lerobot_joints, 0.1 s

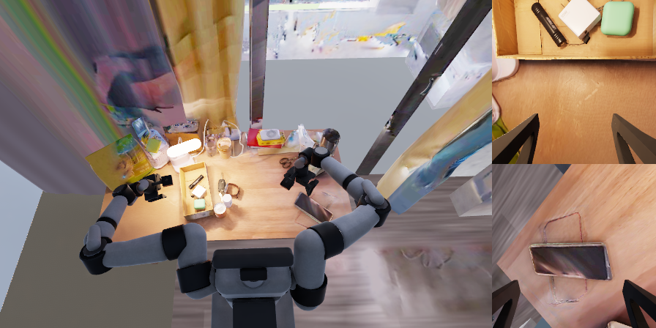R joints -57 52 -62 -91 -10 -15 -93, 391 -222 189, -38 -6 -92, 67 67 -32, 89. L joints -16 89 -28 -104 15 -4 -48, 425 379 160, 27 -35 -90, -96 -18 -22, 62. Camera -153 10 1344, 51 0 -86, -3 -100 -2
{"right_j1.pos": -56.7, "right_j2.pos": 52.4, "right_j3.pos": -62.4, "right_j4.pos": -90.9, "right_j5.pos": -9.8, "right_j6.pos": -15.2, "right_j7.pos": -93.2, "right_grip.pos": 99, "left_j1.pos": -16.2, "left_j2.pos": 88.7, "left_j3.pos": -28.1, "left_j4.pos": -103.8, "left_j5.pos": 15.1, "left_j6.pos": -4.3, "left_j7.pos": -47.9, "left_grip.pos": 69}

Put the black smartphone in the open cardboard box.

{"right_j1.pos": -59.4, "right_j2.pos": 49.1, "right_j3.pos": -65.2, "right_j4.pos": -86.3, "right_j5.pos": -8.0, "right_j6.pos": -7.6, "right_j7.pos": -94.6, "right_grip.pos": 99, "left_j1.pos": -15.4, "left_j2.pos": 90.3, "left_j3.pos": -28.2, "left_j4.pos": -102.7, "left_j5.pos": 16.0, "left_j6.pos": -8.9, "left_j7.pos": -47.2, "left_grip.pos": 70}
